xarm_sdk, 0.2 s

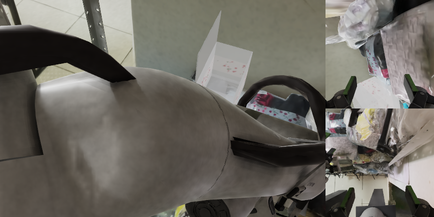R 243 -333 649, 48 0 -88, 0 -100 0, 91. L 438 -97 401, 79 -21 -57, -55 14 -82, 86. Camera -47 -52 1099, 56 24 -79, 39 -92 0
right.set_servo_cartesian([243.4, -333.3, 648.7, 179.7, -28.8, 0.4])
right.set_gripper_position(847)
left.set_servo_cartesian([438.0, -96.7, 400.6, -124.9, -0.2, -104.4])
left.set_gripper_position(801)

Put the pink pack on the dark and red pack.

left.set_servo_cartesian([396.2, -86.8, 399.3, -123.5, 0.4, -103.7])
left.set_gripper_position(802)
